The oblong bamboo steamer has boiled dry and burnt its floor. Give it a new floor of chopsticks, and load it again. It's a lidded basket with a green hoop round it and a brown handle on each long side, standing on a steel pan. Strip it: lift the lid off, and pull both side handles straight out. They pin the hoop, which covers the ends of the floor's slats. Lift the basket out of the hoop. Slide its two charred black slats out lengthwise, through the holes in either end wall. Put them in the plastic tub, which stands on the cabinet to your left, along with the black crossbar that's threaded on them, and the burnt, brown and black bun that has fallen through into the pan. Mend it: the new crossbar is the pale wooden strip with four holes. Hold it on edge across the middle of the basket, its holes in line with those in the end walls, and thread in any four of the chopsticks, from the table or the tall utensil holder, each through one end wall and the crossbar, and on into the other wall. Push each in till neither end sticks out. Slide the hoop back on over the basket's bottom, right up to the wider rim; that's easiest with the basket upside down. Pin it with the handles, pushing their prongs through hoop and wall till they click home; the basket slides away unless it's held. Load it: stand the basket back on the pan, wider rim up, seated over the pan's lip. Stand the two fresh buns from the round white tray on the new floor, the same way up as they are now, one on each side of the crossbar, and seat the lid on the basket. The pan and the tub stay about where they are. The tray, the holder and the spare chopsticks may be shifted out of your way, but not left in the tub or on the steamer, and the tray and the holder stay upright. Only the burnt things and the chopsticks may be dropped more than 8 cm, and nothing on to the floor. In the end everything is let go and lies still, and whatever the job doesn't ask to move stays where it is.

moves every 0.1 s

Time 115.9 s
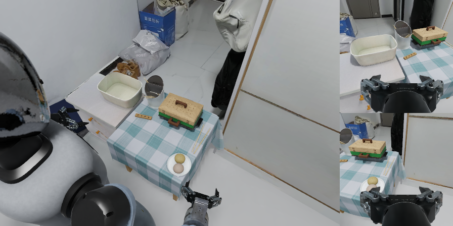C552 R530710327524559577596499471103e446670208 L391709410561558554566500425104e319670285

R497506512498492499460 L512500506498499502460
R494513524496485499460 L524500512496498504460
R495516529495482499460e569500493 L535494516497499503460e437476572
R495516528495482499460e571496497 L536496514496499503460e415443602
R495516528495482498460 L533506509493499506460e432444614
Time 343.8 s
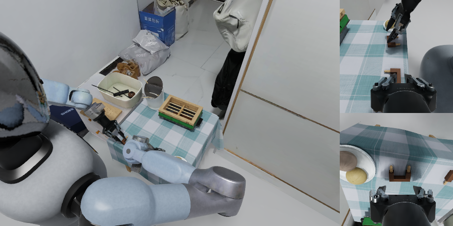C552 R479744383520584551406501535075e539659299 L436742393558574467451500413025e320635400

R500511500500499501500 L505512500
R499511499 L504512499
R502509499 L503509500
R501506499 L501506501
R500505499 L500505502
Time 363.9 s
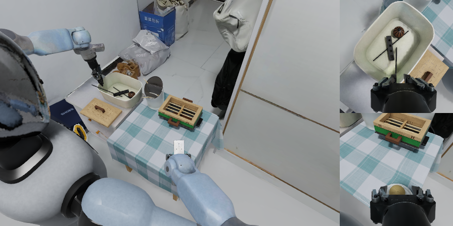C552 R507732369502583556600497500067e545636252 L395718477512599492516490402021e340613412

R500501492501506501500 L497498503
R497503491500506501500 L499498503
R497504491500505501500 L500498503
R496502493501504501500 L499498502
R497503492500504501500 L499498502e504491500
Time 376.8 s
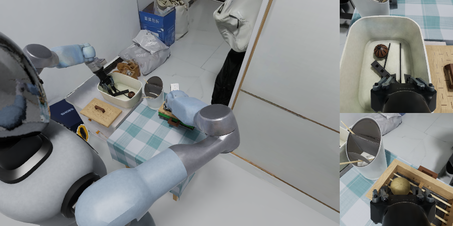C552 R500732446495582557600499510064e533623331 L410741477538590478451499413023e359631418

R502498501
R503497501
R503497501
R502483501 L500485500
R502469501 L500471500
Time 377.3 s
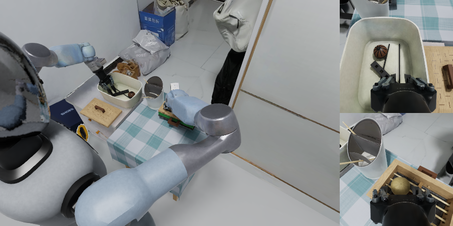C552 R500729445495583556599499510064e534621329 L409738477538590478451499413024e357629417

R502467494 L501462502
R502474484 L502463500
R501488471 L499465496
R500495467 L497465494500500498500
R500500464500498500500 L489477484498500496500
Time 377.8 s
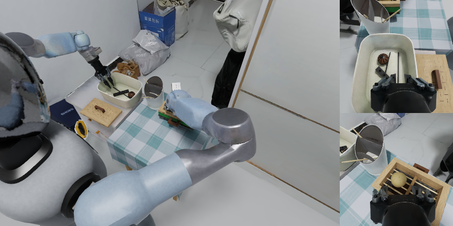C552 R502721434495582557599499510064e540615319 L408721476540589478451500413024e347618415

R500499465 L483489476498501496500
R501498466 L479497471497501496500
R500499466 L482497470497500495500e462501483
R500500466501500500500 L481499470497500495500e462504481
R500500466 L483499470497500495500
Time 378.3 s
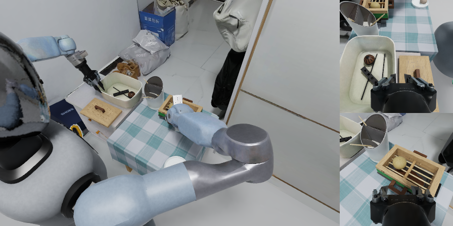C552 R503721416494582557599499511064e546614305 L397719462547584474452500412024e330617407

R499501465 L483505470498501496500
R499501466501501500500 L483508472498501496500
R499502466e508509467 L484516474
R499504465500502500500e507511466 L484523477
R498505465500503501500 L491516484
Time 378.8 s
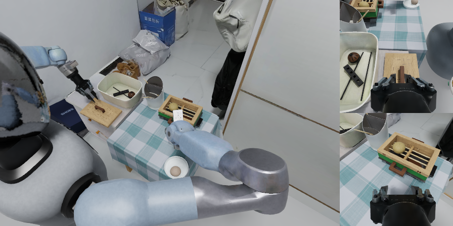C552 R504723400496582558600498509064e549616291 L390725451550582472451500413024e320618401

R497504467500503501500 L497505493
R498507466500503500500
R498507466500503500500
R497508465499504501500
R498506466500504501500e499511468
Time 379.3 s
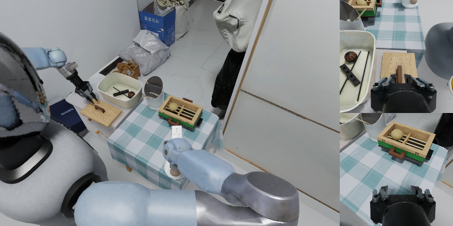C552 R503727381500582558600499502064e550619276 L389727449550582471451499413024e319619400

R498507466500504500500e498512466
R498507466499505500500
R497506467500504501500
R498507466500504500500
R499505479
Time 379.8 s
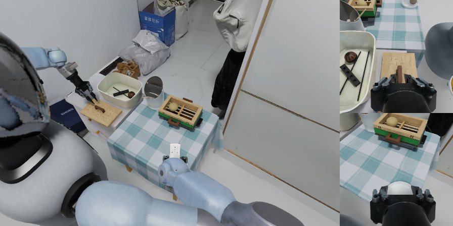C552 R503731364504582557600499495064e549622261 L389726449550582471451499413024e319618400

R498503483500502501500
R501503481
R499505477499503500500
R499502488
R499501491e496503488
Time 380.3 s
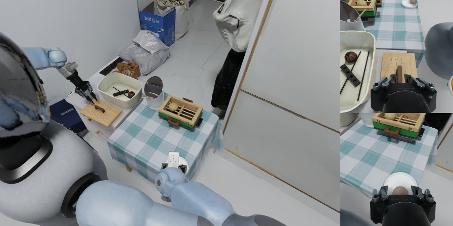C552 R502733356506582557600499492064e547623255 L389726449550582471451499413024e319618400

R502501490e495503485
R501502490500502500500
R500501493
R500501493
R501500494
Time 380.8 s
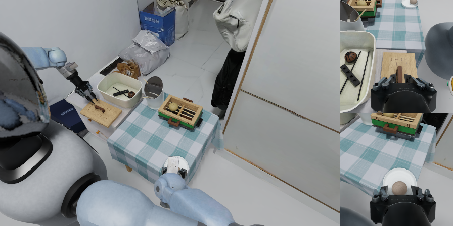C552 R502734352507582556600499490064e546623251 L389726449550582471451499413024e319618400

R501500494500501500500
R500500494
R501500495
R501500498
hold
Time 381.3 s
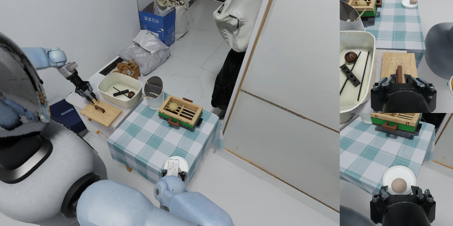C552 R502734350507582556599499490064e545623249 L389726449550582471451499413024e319619400

hold
hold
R501510505501501500500 L504509498501500499512
R501520509 L507516496501499499512
R502518506 L504515492499500500509
R504514504 L504514492
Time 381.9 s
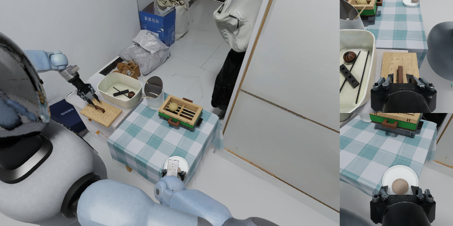C552 R502740353507582557599499489064e547626256 L391731449551582473452501412035e320620401

R503512505 L505514495501500500500
R503511504 L504515494
R503506503 L503510494
R502505503 L501509496
R502505504 L501509497
